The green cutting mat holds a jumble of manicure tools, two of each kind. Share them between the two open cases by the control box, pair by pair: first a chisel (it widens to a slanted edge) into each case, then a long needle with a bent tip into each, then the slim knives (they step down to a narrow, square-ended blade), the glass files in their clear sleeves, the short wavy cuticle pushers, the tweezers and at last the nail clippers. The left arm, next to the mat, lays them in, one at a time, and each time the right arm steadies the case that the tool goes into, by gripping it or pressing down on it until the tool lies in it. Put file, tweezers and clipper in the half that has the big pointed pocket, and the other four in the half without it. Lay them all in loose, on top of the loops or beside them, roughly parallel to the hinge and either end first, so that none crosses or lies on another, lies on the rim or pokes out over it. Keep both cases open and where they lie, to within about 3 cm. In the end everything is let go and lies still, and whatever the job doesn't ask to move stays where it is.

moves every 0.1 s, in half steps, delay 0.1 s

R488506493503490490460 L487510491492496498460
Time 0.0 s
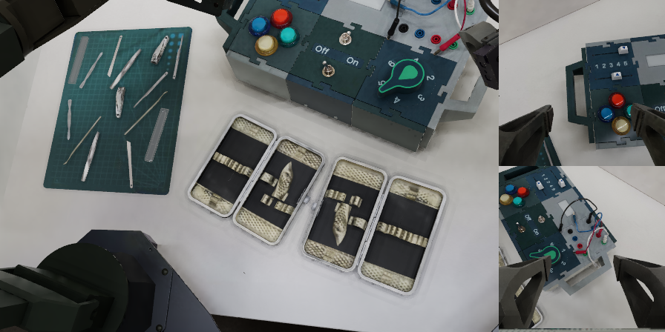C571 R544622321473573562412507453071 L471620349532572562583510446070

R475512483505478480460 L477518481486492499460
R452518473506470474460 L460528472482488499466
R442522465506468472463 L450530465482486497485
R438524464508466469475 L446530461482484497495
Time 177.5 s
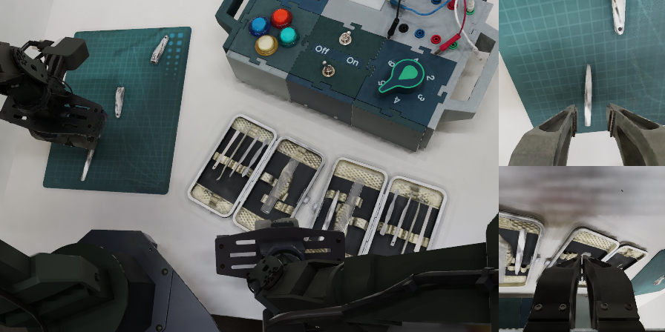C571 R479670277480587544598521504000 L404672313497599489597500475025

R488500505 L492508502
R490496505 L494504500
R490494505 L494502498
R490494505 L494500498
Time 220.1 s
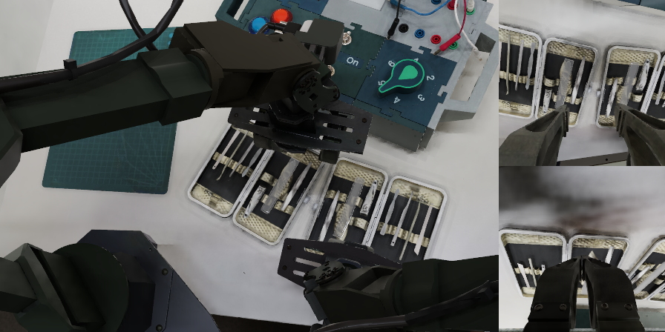C571 R503671267503596529596505472000 L491652298499600497595500470041

R510430507494502502509 L418500533500490500500
R523428515492504502513 L418500533500490500500
R535432520490506503507 L420500533500488500500
R546444525490506503513 L420502529500488500500
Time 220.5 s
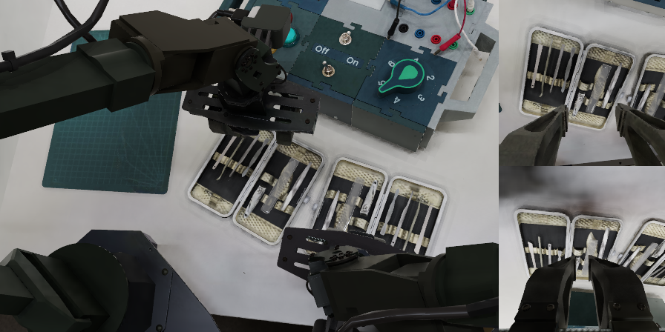C571 R505659268502597526596505473014 L478651304499600498596500474042

R554454529492504502509 L420502529500488500500
R562472532492504500514 L420502529500488500500
R566486534492504500510 L420502529500488500500
R568494534490506501513 L423502524500486502500
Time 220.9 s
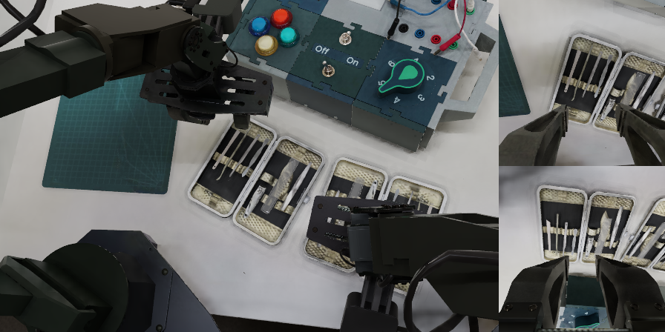C571 R515652273501598521596505472031 L465651310500600498598500478042

R568498534490506501509 L429502524500488500500
R568500534490506501505 L437504518500488500500
R568502534490504501500 L441502517500488500500
R564502532490504501500 L447502513500488500500
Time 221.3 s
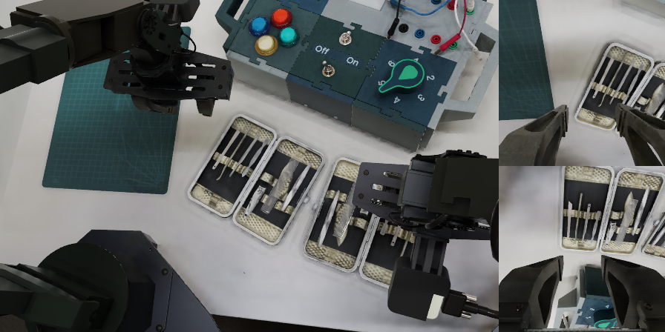C571 R526652279502599515596503472042 L454651315500600499599500483042

R560502529492506500500 L451502513500488500500
R554502525492506500500 L457502513500488500500
R549502523490504501500 L463502510500490500500
R545502521490504501500 L469502510500490500500
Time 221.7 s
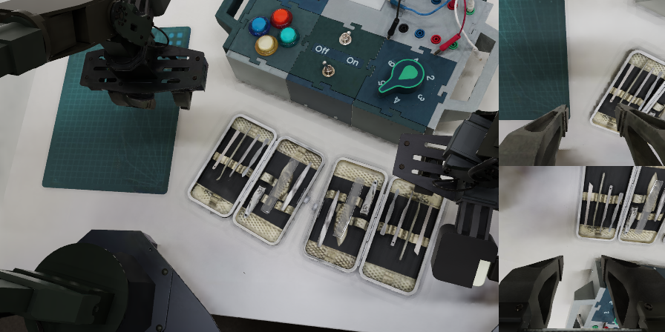C571 R536652284501599510596502471042 L446651318500600499599500488042

R541502518490506501500 L473502510500490500500
R529502508492504500500 L480502507500492500500
R522502507494504500500 L484502507
R520502507494504498500 L488502507
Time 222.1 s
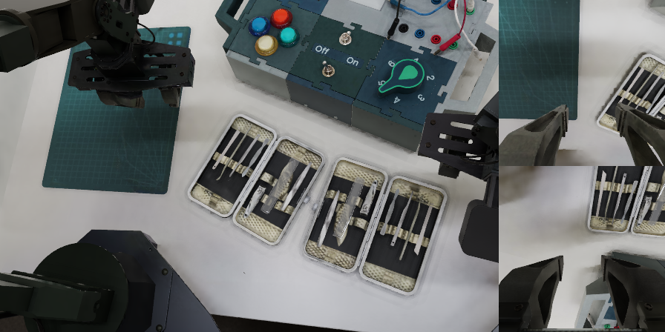C571 R542652287500600506596501470042 L443651318500600499600500492042

R520502507494504498500 L488502507
R518502507492504498500 L490502505
R517502509492504500500 L492502504
R513500509494504500500 L492504502
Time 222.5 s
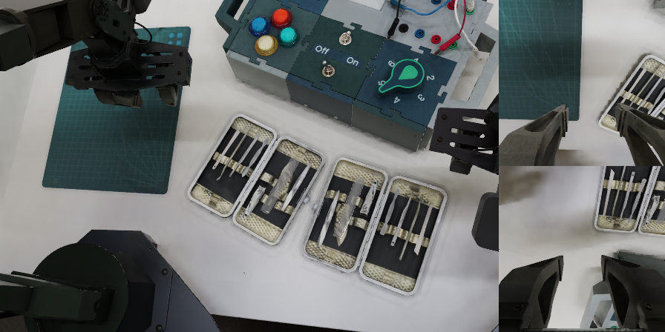C571 R546652287501600501595500470042 L442651319500600500600500492042

R509500510 L494502502
R509500510 L494502502
R504500508 L494502502
R502500508 L496502502
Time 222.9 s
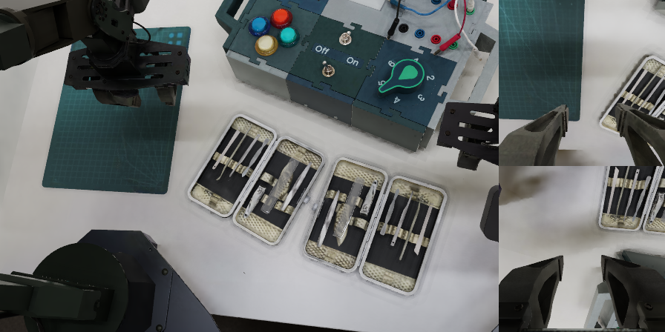C571 R547652288501600500595499469042 L441651319500600499600500493042

R500500506
R500500506
R500500506
R500500506
hold
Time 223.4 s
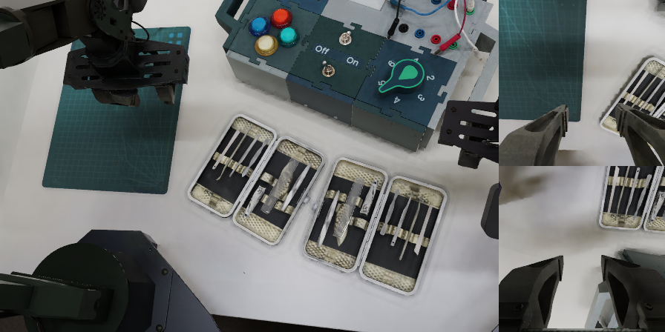C571 R547652288501600500595499469042 L441651319500600500600500493042

hold
hold
hold
hold
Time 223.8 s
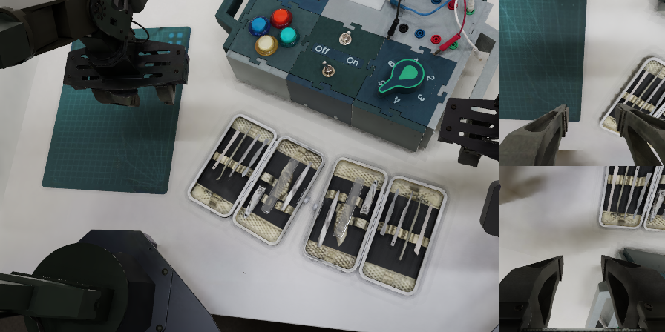C571 R547652289501600500595499469042 L441651319500600499600500493042

hold
hold
hold
hold
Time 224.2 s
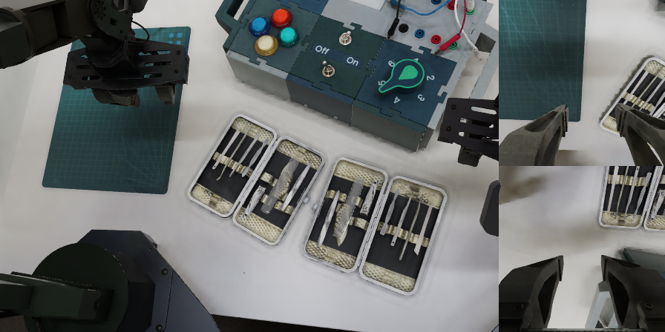C571 R547652289501600500595499469042 L441651319500600499600500493042

hold
hold
hold
hold
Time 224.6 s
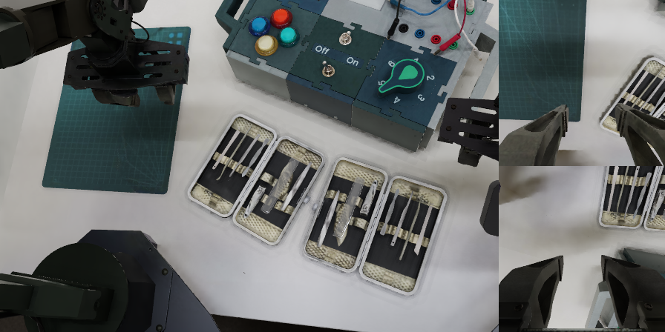C571 R547652289501600500595499469042 L441651319500600499600500493042

hold
hold
hold
hold
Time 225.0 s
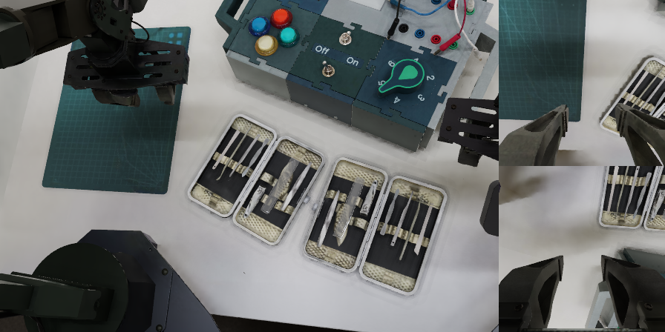C571 R547652289501600500595499469042 L441651319500600499600500493042

done
